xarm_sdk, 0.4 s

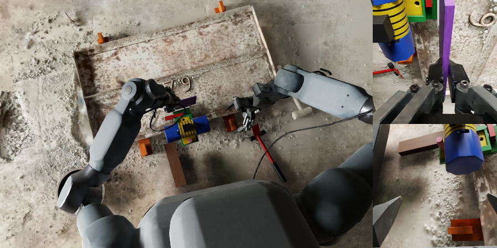R 296 -166 199, -21 63 -75, 97 5 -23, 101. L 405 10 246, 6 -42 -91, 100 6 4, 6. Camera 140 43 1331, 16 -3 -99, -21 -98 0
right.set_servo_cartesian([296.2, -165.8, 199.4, -162.8, -38.7, 82.1])
right.set_gripper_position(848)
left.set_servo_cartesian([405.2, 10.2, 245.8, 177.6, 24.8, 92.6])
left.set_gripper_position(50)

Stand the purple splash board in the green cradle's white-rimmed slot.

right.set_servo_cartesian([296.2, -165.8, 199.4, -162.8, -38.8, 82.1])
right.set_gripper_position(847)
left.set_servo_cartesian([408.8, 7.0, 223.7, 177.4, 24.8, 92.6])
left.set_gripper_position(0)
